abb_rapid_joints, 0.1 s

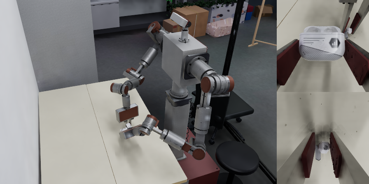R joints 143 -111 -125 -56 22 106 124, 406 56 23, -2 11 -99, -98 -18 0, 18. L joints -100 -74 123 -113 -53 71 39, 452 151 73, 14 -77 -63, -98 -18 0, 53. Camera 827 1413 1290, -28 -78 -56, -94 34 0
T_ROB_R: MoveAbsJ [142.8,-111.2,-124.6,-55.7,22.2,105.9,124.1], vmax, fine, tool0;
T_ROB_R: g_MoveTo 18.0;
T_ROB_L: MoveAbsJ [-100.2,-74.1,122.9,-112.9,-52.6,71.2,39.2], vmax, fine, tool0;
T_ROB_L: g_MoveTo 53.4;

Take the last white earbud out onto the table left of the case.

T_ROB_R: MoveAbsJ [143.4,-110.7,-126.6,-55.0,24.2,105.0,125.0], vmax, fine, tool0;
T_ROB_R: g_MoveTo 13.8;
T_ROB_L: g_MoveTo 13.0;
